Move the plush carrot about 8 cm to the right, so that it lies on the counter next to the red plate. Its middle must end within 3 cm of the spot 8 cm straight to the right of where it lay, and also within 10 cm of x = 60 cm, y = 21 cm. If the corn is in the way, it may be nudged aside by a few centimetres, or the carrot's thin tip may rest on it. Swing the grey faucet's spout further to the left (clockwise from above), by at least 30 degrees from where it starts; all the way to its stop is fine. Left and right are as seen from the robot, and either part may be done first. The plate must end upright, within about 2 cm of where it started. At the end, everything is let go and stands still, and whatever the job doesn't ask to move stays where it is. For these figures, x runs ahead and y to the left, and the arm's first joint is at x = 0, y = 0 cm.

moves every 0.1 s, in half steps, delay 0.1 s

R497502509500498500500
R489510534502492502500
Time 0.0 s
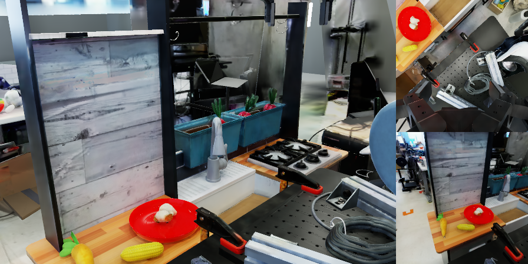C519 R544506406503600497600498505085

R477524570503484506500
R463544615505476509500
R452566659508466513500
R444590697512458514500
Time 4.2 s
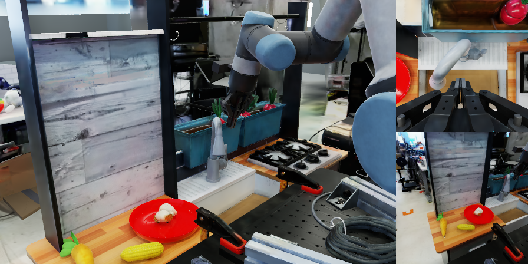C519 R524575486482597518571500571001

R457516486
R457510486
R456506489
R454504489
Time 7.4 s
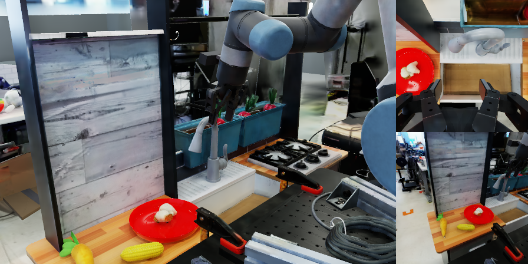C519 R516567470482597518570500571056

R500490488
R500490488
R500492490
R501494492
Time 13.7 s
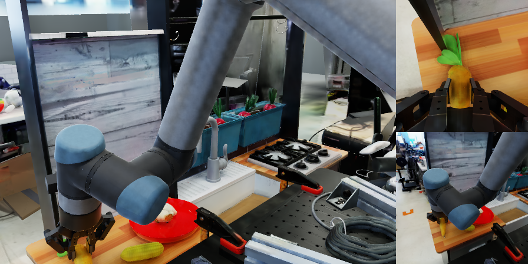C519 R440618401481593531585500553025

R500500500500500500475
R500494500500500500475
R500488500
R500476500
R500464500
R500458500
R500456500
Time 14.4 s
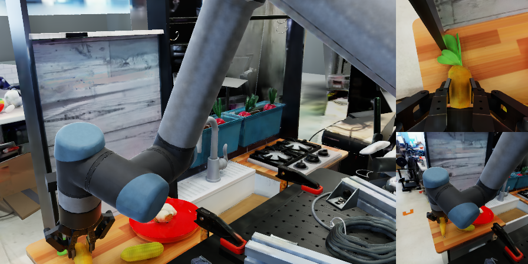C519 R440617401481593530585500553025

R500464500
R500474500
R500482500
R500486500
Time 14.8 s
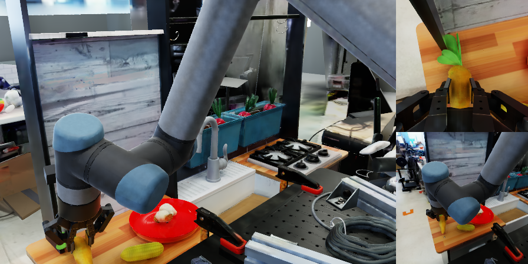C519 R440613401481593530585500553025

R500490500
R500494500
hold
hold
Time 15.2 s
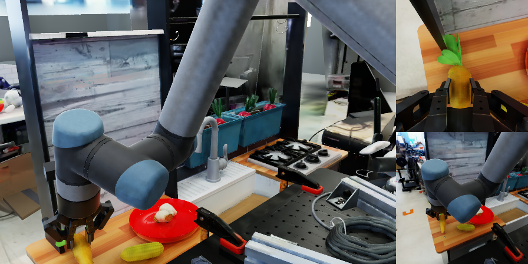C519 R440612401481593531585500553025

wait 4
R507504509500508500490
R517504518500518500490
R524504527500526498490
R531504530500532498490
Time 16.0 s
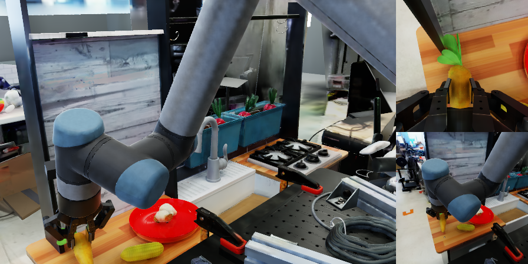C519 R441612402482593531587500549025

R535504533500534498490
R536502535500536500490
R536500535500536500490
R536500535500536500490
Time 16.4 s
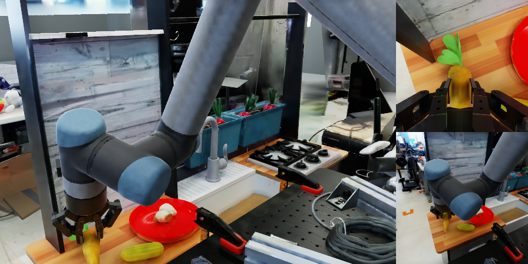C519 R445612406487593533593500536025

R536500535500536500490
R536500535500536500490
R536500535500536500490
R536502535500536500490
